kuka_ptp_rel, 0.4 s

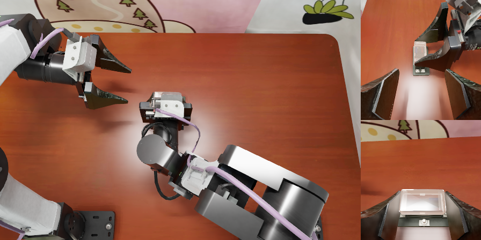R joints 61 116 37 65 60 15, 317 29 60, 99 1 -12, 0 -100 -5, 63. L joints 4 110 78 -80 74 113, 315 119 146, -3 -97 -25, -100 3 1, 70. Camera 103 -9 675, 24 0 -97, 1 -100 0

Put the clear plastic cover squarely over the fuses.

R: PTP_REL {A1 -0.02, A2 0.12, A3 0.10, A4 0.01, A5 -0.02, A6 -0.01}
R: GRIP(51.7)
L: GRIP(70.4)
